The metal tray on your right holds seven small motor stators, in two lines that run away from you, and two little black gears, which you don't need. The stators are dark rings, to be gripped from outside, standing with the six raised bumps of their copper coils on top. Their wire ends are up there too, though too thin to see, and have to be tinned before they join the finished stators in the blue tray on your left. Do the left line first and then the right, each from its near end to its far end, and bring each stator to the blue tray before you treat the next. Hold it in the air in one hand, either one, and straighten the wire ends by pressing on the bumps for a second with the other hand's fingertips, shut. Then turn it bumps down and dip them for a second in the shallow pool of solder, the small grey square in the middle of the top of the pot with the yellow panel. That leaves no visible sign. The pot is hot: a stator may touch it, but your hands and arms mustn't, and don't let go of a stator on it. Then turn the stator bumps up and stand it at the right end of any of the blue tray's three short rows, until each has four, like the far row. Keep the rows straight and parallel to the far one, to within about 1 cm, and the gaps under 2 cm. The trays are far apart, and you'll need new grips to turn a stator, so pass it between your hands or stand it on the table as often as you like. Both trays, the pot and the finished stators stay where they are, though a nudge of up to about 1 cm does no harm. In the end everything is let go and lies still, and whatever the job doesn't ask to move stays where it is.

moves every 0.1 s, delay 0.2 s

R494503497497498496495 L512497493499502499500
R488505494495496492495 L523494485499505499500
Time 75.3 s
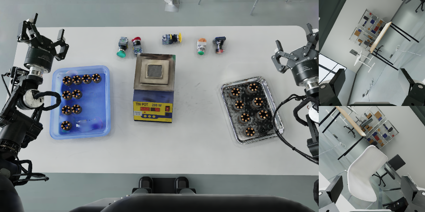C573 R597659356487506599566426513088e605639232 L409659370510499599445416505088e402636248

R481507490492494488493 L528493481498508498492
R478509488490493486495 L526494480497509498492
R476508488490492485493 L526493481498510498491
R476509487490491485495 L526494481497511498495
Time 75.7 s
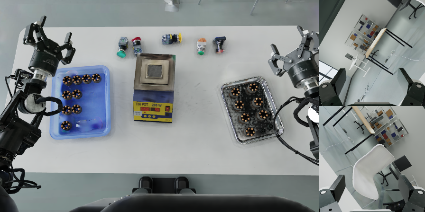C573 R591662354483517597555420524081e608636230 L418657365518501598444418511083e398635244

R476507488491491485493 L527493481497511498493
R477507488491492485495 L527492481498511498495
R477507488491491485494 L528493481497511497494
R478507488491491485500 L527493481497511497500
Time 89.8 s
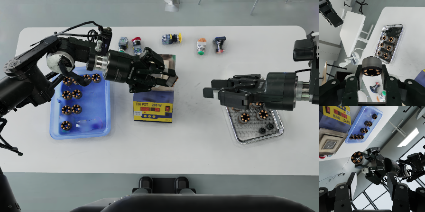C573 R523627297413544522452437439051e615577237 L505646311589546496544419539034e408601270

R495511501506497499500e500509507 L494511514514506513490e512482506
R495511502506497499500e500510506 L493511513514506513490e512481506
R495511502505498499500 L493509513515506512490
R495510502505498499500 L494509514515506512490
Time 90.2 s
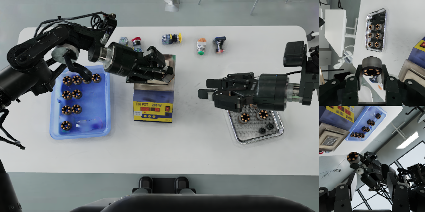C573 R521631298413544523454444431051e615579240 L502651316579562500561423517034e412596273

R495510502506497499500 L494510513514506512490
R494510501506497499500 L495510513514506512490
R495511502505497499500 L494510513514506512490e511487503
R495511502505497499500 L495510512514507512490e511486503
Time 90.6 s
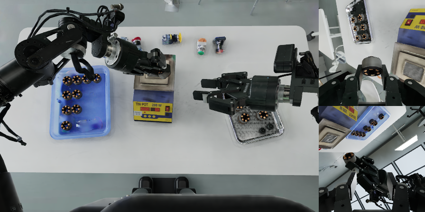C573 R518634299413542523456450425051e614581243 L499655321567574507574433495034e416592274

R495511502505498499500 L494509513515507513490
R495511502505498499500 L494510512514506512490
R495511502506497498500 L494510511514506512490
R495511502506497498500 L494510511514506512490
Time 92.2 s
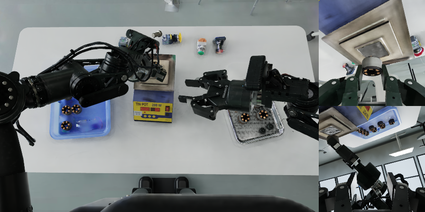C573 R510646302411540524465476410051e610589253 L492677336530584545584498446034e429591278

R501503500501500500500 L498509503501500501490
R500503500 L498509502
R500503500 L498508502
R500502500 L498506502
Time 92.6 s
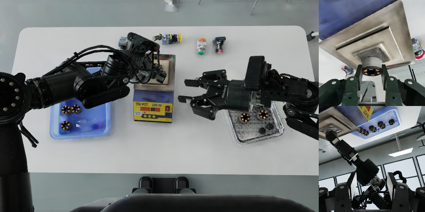C573 R510646302411539524465477409051e609589253 L492681336530584545584499446034e430593278

R501502500 L498503502
R502502501 L498501502
R502502500 L498500502
L498501502
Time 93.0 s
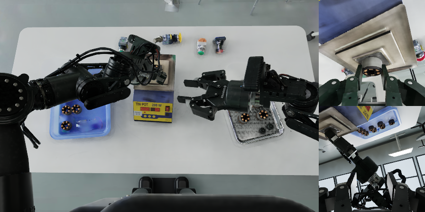C573 R510647302411539524465477409051e609589253 L492683336530584545584499446034e430595278

L498501502
L498500501
hold
L500500500
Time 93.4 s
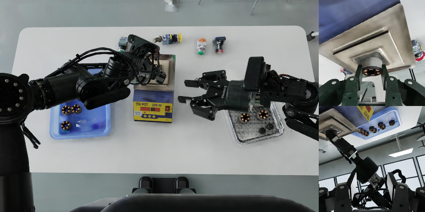C573 R510647302411540524465477409051e609589253 L492683336530584545584499446034e430595278

L500501500
hold
L500502500
L500502500
hold
L500502500
hold
L500502500
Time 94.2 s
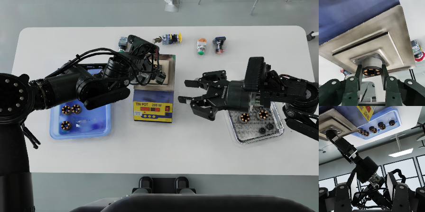C573 R510647302411540524465477409051e609589253 L492683337530584546584499446034e430595278

L500500500
hold
hold
hold
hold
L500501500
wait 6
R498501506501499500500 L500486498499499499490
R497501511 L500471496498498498490
R497501511502499500500 L501469499499498498490
R495500514 L502471494495495494490
R494501519502499499500 L503471487491492490490
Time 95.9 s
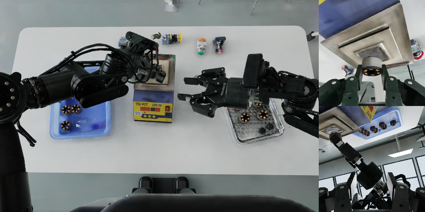C573 R510648305411539524466478409051e608590255 L492677335530585544585497448034e428591278

R494502522503499499500 L502467487490491489490
R493501523503499500500 L501468485490491490490
R493501522503499500500 L501469486490491490490e489478491
R493501520 L502470486490491490490e491477491
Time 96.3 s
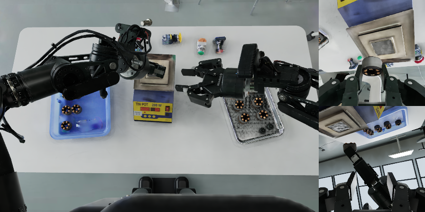C573 R508649312411540524467481407051e604592259 L493666330536586536589479460034e423585276

R482506515 L501474490493493492490
R471511510 L500479492495495494490
R466513507 L500488495497497497490
R466513508 L500495499e504488497
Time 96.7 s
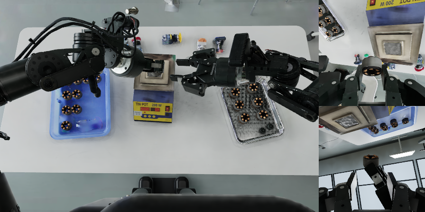C573 R504651319411539524467483407051e598595264 L494656324544585529589463474034e419579273

R475509506e483516510 L501498500e506488498
R484505503e490512505 L501497501
R494503502 L502497501
R497501501
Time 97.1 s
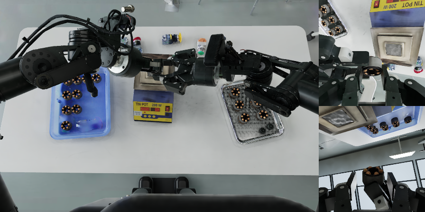C573 R493655322411539524468483407051e591600270 L493655323544585528589461477034e419576272

R499499501501500500471
R499499501501500500471
R499499501500500500482
R499500502500500500489 Le503495499
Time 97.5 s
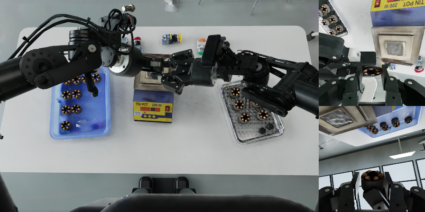C573 R492656322411539523468483407038e590601270 L494654323545585528589461476034e420575272

R500500502500500500489 L495491496500500500518e498488494
R500499501500501500489 L491481493500500500518
L487472491500500500513
L483470490
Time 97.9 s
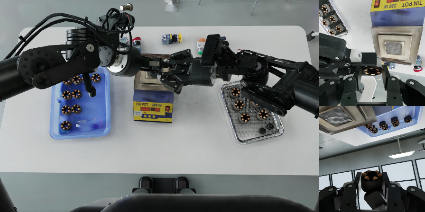C573 R491655322411539524468484407034e590601270 L493652322545585528589461477043e419573270

L487475493
R500500500479509506490 L490482494502500499500e493483485
R500500500459518511490 L492487492503499499500e494483484
R501501500453520512490 L495493494504499500500
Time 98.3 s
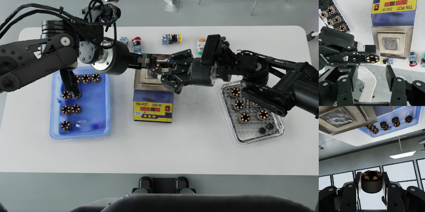C573 R491655322411539524465477409034e590601270 L487642319545585528589461477051e414567265

R501501500452521512490 L499500496503499499500
R501501500452521512490 L499504497502499499500
R500502498452520512490 L499505496502499499500
R500502498452520512490 L499506496503498500500
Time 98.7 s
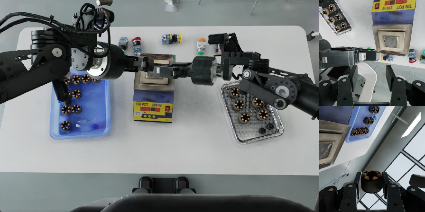C573 R492655323411539524455421460034e591605269 L486640317545583533589461476051e412563261

R500502498453520512490e503514495 L500506496502498500500e502494497
R499502498452520512490e503514495 L501508497502499500500e504495499
R499502497452520512490 L503508498503500499500
R499502497452520512490 L508518504
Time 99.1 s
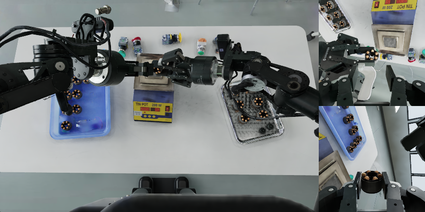C573 R492655323411538525472411536034e592609268 L486641316545581537589461477051e412563261

R499501496452520512490 L512528509
R499502496472511507490 L515532512
R498501496493502502490 L515533512
R498500498 L511525509
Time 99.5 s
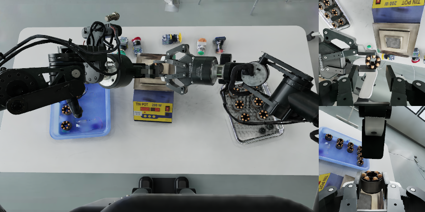C573 R492656323411539525503452587034e593612266 L491648319546579539589460476051e416566265

R499499498 L506518505
R499499498 L503508503
R499500498 L500504501
L499502500500499501472
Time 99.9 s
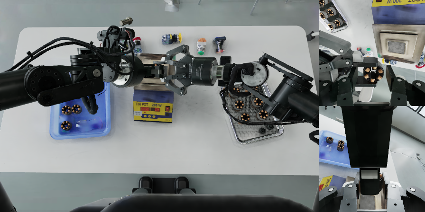C573 R492656323411539525504454589034e593613266 L495656322546580539589460476051e421571270

Re499494502 L499502500500499501472
Re499494502 L499501500500500500482
L501500499500501499489
R513494496501499499516 L492495496499498500489
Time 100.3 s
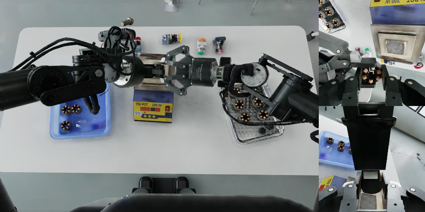C573 R492656322411539524505455589034e593612266 L494657323545580539589461477034e422571270

R527490492501498499516 L484490492497495500489
R536489495501499498512 L476487493498492500490
R535501494503496493500 L475500497496488499490
R535511493506492488500 L472513502494483499490
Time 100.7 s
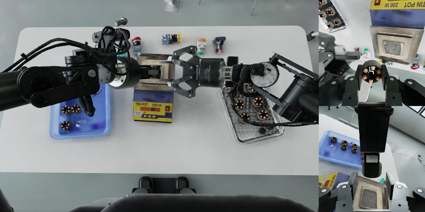C573 R498653320411540522502454589048e597609264 L491655320544581539590460482034e419569268

R533517494506490485500 L470521503493481500490
R531517496507490485500e501476502 L471521501492481500490
R530517496507490486500e499475503 L471521501492481500490
R531516497507490486500 L471521502493481499490
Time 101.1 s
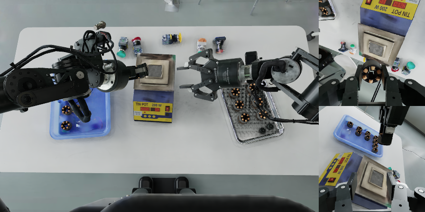C573 R511658316416553514482449584049e602604261 L481659321536583542590458506034e415570267

R531517496507490486500 L470521503493481499490
R530517495507490486500 L470521502492481500490e500503502
R531517494506490486500e498479501 L470521502492481500490e502502502
R530516495506490486500e496477502 L472519504494481500490
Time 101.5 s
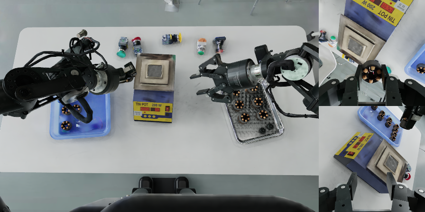C573 R523666313427568508458447574049e602597262 L470667321527588540584458535034e413573267

R531515497507490485500 L472519503493481499490
R529515495507490486500 L471521501492481499490
R529516493506490486500 L470521502493481500490
R529516493506490487500e497483500 L471521502493481500490e502507504
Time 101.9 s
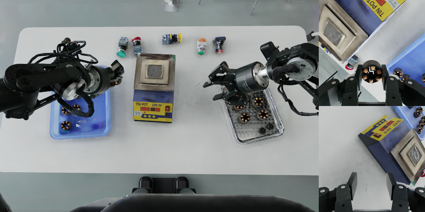C573 R535673310443582505437452561049e601591262 L460675322518591537571462560034e413575269

R529516493506489487500e495481500 L471520502492481499490e503507504
R530515493507489486500 L471519503493481500490
R528515492506489486500 L471521501493481500490
R529516491506490486500 L472522500492482499490
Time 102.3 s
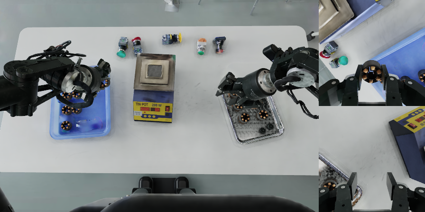C573 R547681307460592505419462545049e600586262 L449682323510595531550469580034e413579270

R529516492506490487500e496489501 L472521501492482499490
R529517491505490487500e494488502 L472520501493481499490e506512506
R527518494505491487500 L474524500493482500490e508515507
R522520494505492489500 L475527502494485501490
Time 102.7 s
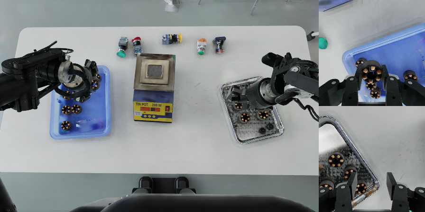C573 R559688304479597509407477528049e600584262 L438690324504597522526478594034e412585272

R517519493503494491500 L481525499495489500490
R513519493501495493500 L487523498497493500490
R511518496501496495500 L491521498498495500490
R510516496500498496500e490502508 L493519498498496500490
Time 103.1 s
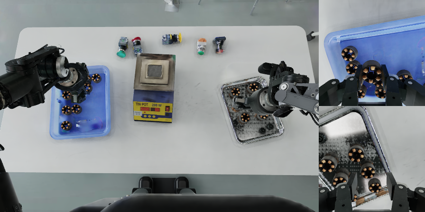C573 R567695303492599515402490515049e598584263 L430700325501599516508484598034e415592274

R509513496500498496500e490500507 L495515499498497500490e509510504
R507509499501498497500 L496512498e509507504
R506507499501499498500 L495509499499499501490
R507507497500500497500 L495508499
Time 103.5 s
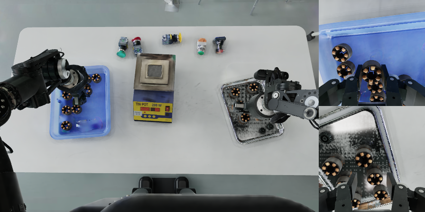C573 R569701303497599517401495511049e595586266 L428706324501599514502486599034e417598275

R507507497499499497500 L496508499499499500490
R507507497 L496508498499498500490
R508507498500499498500 L496508498
R506505497e494498503 L497506499
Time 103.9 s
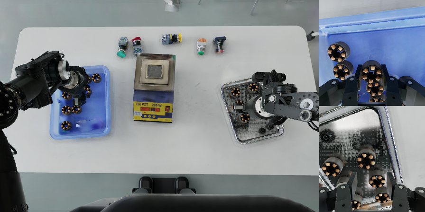C573 R570703303500598518400498509049e594588267 L426709324500599513501487599034e418600275

R504503497e494497503 L499503499e506501502
R503500499 Le506499502
R504499500 L498499501
R504499499
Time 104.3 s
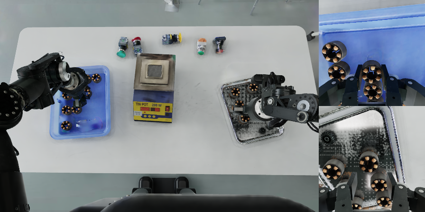C573 R571705302501598518400499507049e593588268 L426711324501599513500487599034e419602276

R504500499
R503500499
hold
hold
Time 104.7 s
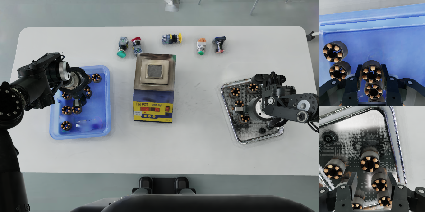C573 R572705302501598518400500508049e593588268 L426711324500599513500487599034e420601276

hold
L500501500
hold
hold
L500502499
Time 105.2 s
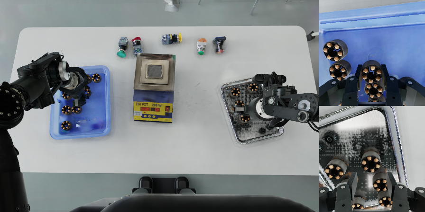C573 R572705302501598518400500508049e593588268 L425711324500599513500487599034e420601276

L500502499
L500502500
hold
L501502500e507500502
L500500500
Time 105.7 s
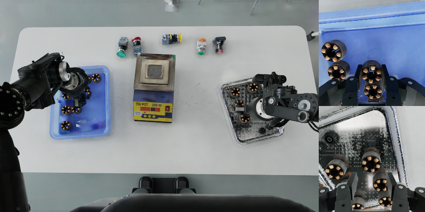C573 R572705302501598518400500508049e593588268 L425712324500599513500487599034e420602276

L500500500500500500490
hold
hold
R500507496 L500500500500500500514
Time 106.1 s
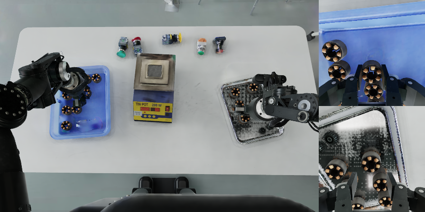C573 R572705302501598518400500508049e593588268 L425712324500599513499487599034e421601276

R500515491 L500500500500500500511
R500519490 L500491500500500500508
R499518493 L500482500
R500513498 L503471500501500498500
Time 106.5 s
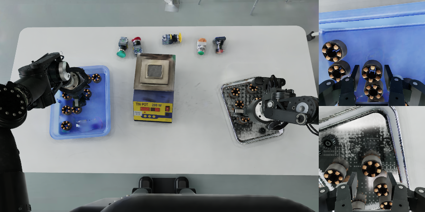C573 R572708300501598518400500508049e593590268 L425711324500599512499488599044e421600276

R500508498 L507466499501501497500
R500504500 L505474500502501497500
R500503500 L513479498503502493507
L523479494503504489507e491478492
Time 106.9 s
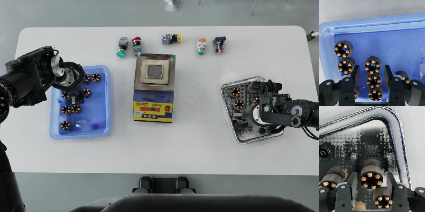C573 R572712299501598518400500508049e592593269 L427701324504599513499487599045e418591275

L524479495503504489500e493480493
R499500500500500500473 L523480495504504490500
R499500500500500500473 L527479493504504488500
R500500500500500500483 L523482494503503489500
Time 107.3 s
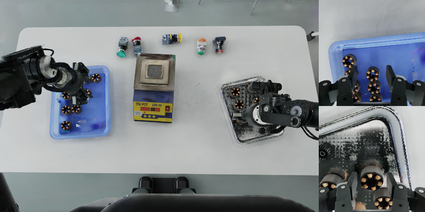C573 R572713299501598518400500508044e592593269 L436693321518597516502483598051e414584272

R500486500500500500489 L526479494504504487500
R500471500500500500489 L533475492505505485500
R496462502502499502489 L532476492505504486500
R491462502503498505490 L526479494504504488500
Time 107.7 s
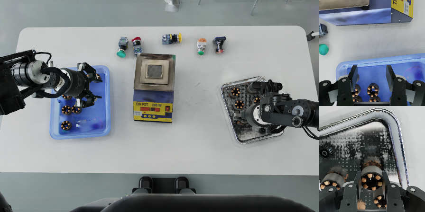C573 R572710299501599517400500508034e593591268 L447685318536591520504477597051e409580268

R490463502504498506490 L524481494504504488500
R494476502503499504490 L514488497503502493500
R485474502505496508490 L519485494503503491500
R474465501507493514490 L531477491504505486500
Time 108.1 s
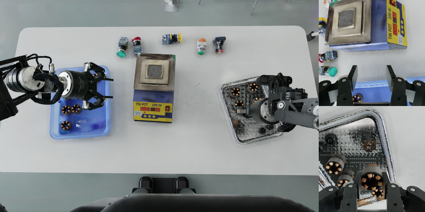C573 R569696299495598521400494505034e598581262 L458677316552582522504471596051e405578265

R470457502509493517490 L538473489505506483500
R471457502509494517490 L536474489505505483500
R470457501509494517490 L536474489505505483500
R470457502509493517490 L536474489505506483500
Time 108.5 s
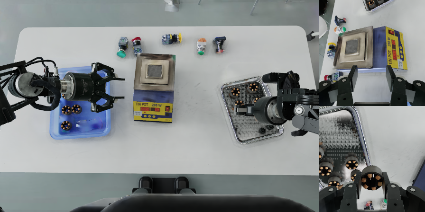C573 R559682299475592529403475494034e604575253 L470668312569568523504465593051e402579263

R471457502509493517490 L536474488505506483500
R471457502509494517490 L536475488505506483500
R471457501508493517490 L537475487504506483500
R471457500509493516490 L537475487504506483500
